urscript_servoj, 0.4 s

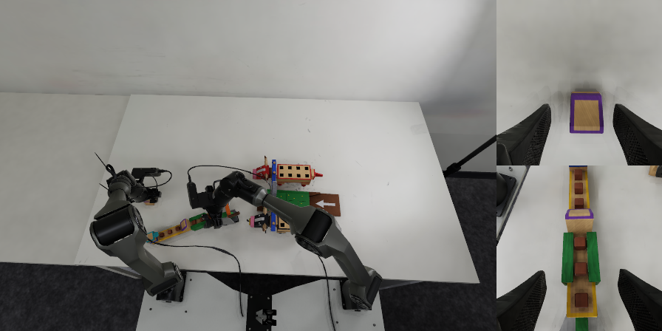R joints 58 130 -114 26 61 -59, 209 202 104, -16 47 -87, 95 31 0, 70. L joints 30 101 -55 -9 42 34, 290 444 31, 15 1 -99, 4 -100 0, 60. Camera -81 34 996, 48 3 -88, 4 -100 -1
servoj([1.0115, 2.2617, -1.9871, 0.4541, 1.0578, -1.0356]) # right
rq_move(75) # right
servoj([0.5255, 1.7613, -0.9527, -0.1491, 0.7264, 0.5862]) # left
rq_move(101) # left

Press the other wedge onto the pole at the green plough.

servoj([1.0107, 2.2614, -1.9865, 0.4541, 1.0579, -1.0356]) # right
rq_move(74) # right
servoj([0.5179, 1.7942, -0.9318, -0.1613, 0.6823, 0.6081]) # left
rq_move(102) # left
